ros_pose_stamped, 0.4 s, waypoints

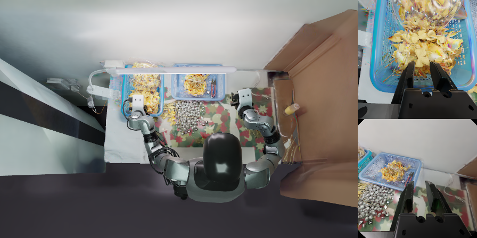R 353 -93 183, 82 26 -51, 30 -95 -1, 22. L 290 340 69, 61 3 -79, 4 -100 -1, 28. Camera 2 133 1129, 22 2 -98, 8 -100 0
right_pose: {position: {x: 0.3530, y: -0.0931, z: 0.1834}, orientation: {x: -0.859, y: -0.130, z: -0.490, w: 0.078}}
right_gripper: {position: 0.0224}
left_pose: {position: {x: 0.2902, y: 0.3398, z: 0.0693}, orientation: {x: -0.946, y: -0.019, z: -0.324, w: 0.010}}
left_gripper: {position: 0.0284}

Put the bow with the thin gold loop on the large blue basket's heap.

right_pose: {position: {x: 0.3531, y: -0.0931, z: 0.1832}, orientation: {x: -0.858, y: -0.130, z: -0.490, w: 0.075}}
right_gripper: {position: 0.0216}
left_pose: {position: {x: 0.2901, y: 0.3389, z: 0.0666}, orientation: {x: -0.946, y: -0.019, z: -0.323, w: 0.007}}
left_gripper: {position: 0.0395}
